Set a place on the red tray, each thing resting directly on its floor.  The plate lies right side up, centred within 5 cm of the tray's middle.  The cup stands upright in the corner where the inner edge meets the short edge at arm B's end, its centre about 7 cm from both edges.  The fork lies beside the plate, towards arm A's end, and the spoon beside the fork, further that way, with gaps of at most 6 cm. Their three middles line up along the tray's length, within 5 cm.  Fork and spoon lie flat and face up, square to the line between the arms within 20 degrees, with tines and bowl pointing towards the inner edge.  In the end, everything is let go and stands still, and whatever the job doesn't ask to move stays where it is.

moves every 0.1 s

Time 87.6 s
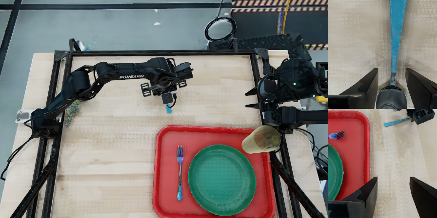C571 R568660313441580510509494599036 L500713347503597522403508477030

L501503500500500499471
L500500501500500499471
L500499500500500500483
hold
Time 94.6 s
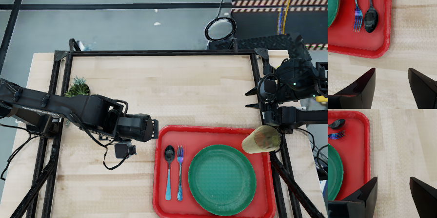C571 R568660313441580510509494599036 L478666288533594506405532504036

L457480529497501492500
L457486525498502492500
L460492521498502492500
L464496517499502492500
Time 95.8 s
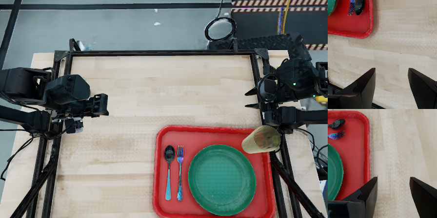C571 R568660313441580510509494599036 L452660301550586502414550505036

hold
hold
hold
hold
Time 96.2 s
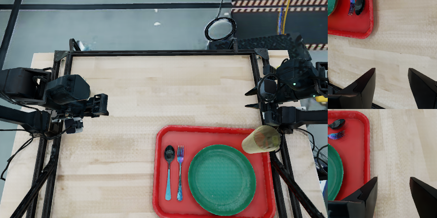C571 R568660313441580510509494599036 L452660301550586502414550505036

hold
hold
hold
hold
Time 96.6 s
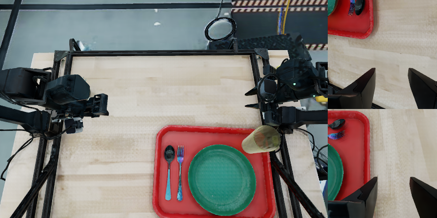C571 R568660313441580510509494599036 L452660301550586502414550505036

hold
hold
hold
hold
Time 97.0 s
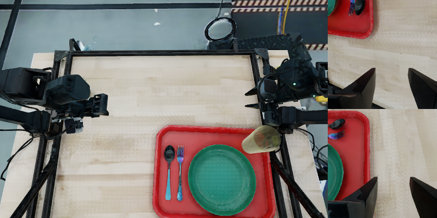C571 R568660313441580510509494599036 L452660301550586502414550505036

done
